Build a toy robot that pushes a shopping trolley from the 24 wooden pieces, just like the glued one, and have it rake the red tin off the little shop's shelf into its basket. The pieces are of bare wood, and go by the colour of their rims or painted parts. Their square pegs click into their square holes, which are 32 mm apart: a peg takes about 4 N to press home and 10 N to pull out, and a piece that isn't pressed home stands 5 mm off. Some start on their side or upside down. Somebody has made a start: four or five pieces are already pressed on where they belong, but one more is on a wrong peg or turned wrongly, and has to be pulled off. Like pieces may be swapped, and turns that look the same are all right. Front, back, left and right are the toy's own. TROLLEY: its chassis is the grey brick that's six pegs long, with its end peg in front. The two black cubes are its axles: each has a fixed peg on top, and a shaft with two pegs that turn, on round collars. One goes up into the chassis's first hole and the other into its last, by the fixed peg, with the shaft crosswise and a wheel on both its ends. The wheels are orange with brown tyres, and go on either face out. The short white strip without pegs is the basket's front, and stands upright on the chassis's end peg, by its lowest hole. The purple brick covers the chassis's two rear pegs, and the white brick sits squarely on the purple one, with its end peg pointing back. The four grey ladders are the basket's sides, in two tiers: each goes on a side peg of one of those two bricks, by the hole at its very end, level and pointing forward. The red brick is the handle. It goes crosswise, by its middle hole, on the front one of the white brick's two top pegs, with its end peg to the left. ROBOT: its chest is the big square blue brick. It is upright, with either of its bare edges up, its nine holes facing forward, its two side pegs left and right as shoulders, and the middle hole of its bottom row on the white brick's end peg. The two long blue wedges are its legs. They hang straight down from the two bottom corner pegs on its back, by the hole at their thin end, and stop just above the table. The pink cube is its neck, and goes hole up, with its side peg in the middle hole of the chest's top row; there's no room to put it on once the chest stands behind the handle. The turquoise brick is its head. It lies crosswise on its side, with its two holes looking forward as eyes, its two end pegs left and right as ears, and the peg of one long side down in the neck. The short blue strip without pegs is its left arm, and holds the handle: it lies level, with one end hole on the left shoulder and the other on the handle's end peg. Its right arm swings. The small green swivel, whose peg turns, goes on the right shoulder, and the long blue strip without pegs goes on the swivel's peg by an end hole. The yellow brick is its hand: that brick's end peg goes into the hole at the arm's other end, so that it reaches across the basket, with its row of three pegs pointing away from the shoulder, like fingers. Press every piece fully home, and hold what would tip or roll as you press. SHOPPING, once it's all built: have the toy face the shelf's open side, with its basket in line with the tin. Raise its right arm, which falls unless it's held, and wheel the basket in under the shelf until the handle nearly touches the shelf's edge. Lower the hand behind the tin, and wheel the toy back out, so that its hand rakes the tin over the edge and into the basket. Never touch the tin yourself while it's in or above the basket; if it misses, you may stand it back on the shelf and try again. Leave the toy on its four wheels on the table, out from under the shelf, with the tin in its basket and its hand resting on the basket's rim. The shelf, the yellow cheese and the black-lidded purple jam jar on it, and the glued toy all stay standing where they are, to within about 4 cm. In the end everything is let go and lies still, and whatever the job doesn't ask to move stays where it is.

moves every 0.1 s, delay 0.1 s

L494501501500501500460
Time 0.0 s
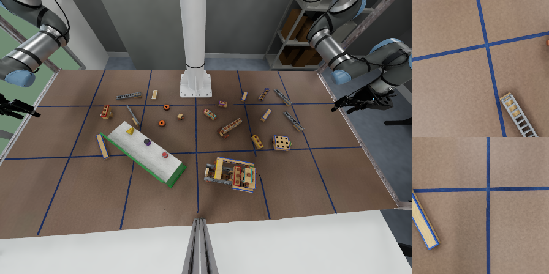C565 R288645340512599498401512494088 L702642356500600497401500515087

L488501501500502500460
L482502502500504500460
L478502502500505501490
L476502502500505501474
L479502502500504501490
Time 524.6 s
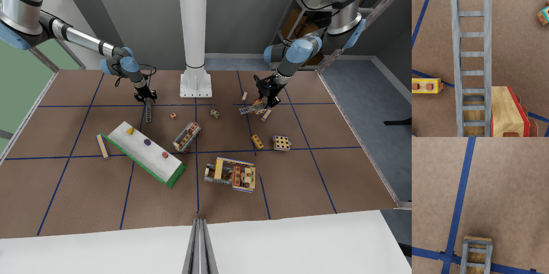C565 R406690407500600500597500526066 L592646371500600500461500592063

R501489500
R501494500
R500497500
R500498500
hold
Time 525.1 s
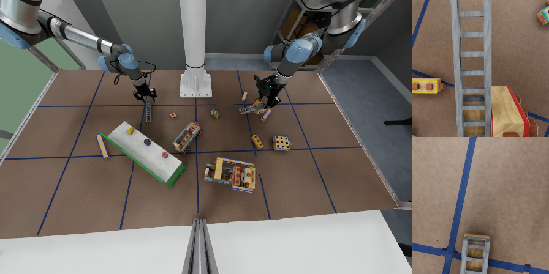C565 R406688407500600500597500526066 L592646371500600500461500592063

hold
hold
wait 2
R497499504501501501480
R495498508503503501480
R493497511503504501480
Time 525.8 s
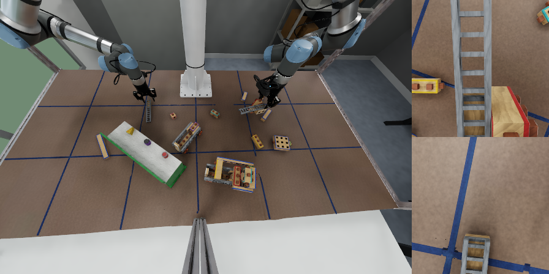C565 R406687407500600500597500526066 L592646371500600500461500592063

R492496513504504501490
R492496513504504501487
R492496512504503501500
R493497511503503501500
R493497510503503501500
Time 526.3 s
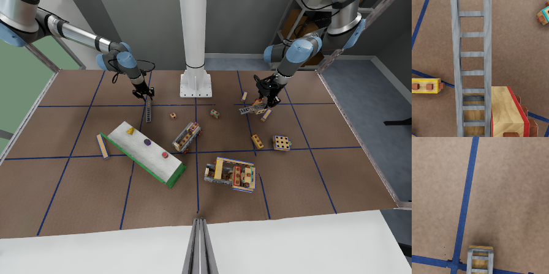C565 R404686411499600504598500522046 L592646371500600500461500592063

R494498510503503501500
R494498509502503501500
R495498508502502501500
R495498508
R496498507502502500500
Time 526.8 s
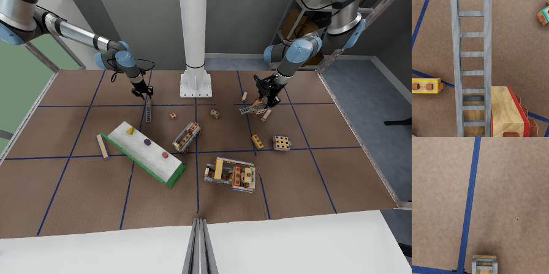C565 R402685413498600507598500519046 L592646371500600500461500592063

R496498507
R497499506
R498499505502501500500
R498499505
R498499505
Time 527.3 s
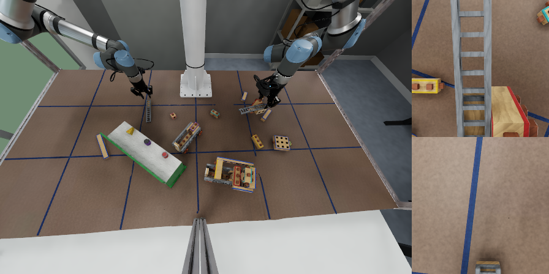C565 R401685415498600508598500517046 L592646371500600500461500592063

R498499504501501501500
R498499504
R498499504501501501500
R498499505
R498499505501501500500
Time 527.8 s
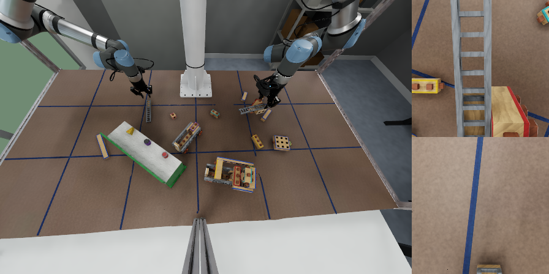C565 R400685416498600509599501517046 L592646371500600500461500592063

R498499505
R498499504502501500500
R499499504
R499500503
hold
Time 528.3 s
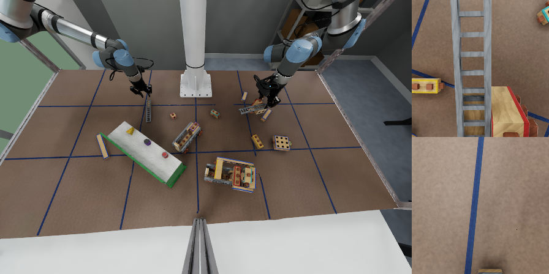C565 R399684417498599511599501516046 L592646371500600500461500592063

hold
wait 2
R500506500
R499512501
R499516501499501500500
R500518502
